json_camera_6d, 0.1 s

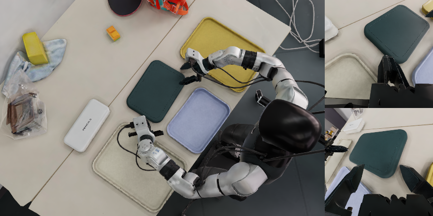R 78 -129 1239, -81 32 48, 10 -74 66, 81. L -63 53 1204, -5 -58 81, 96 -25 -12, 0. Camera 1217, 0 -24 -97
{"right": {"position": [0.078, -0.129, 1.239], "rotation": [-0.572, -0.588, -0.572, 0.101, -0.743, 0.661], "gripper": 0.081}, "left": {"position": [-0.063, 0.053, 1.204], "rotation": [-0.270, -0.776, -0.570, 0.962, -0.246, -0.120], "gripper": 0.000}}

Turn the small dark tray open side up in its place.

{"right": {"position": [0.073, -0.133, 1.249], "rotation": [-0.540, -0.591, -0.600, 0.150, -0.768, 0.622], "gripper": 0.083}, "left": {"position": [-0.063, 0.061, 1.218], "rotation": [-0.280, -0.793, -0.541, 0.957, -0.272, -0.097], "gripper": 0.000}}
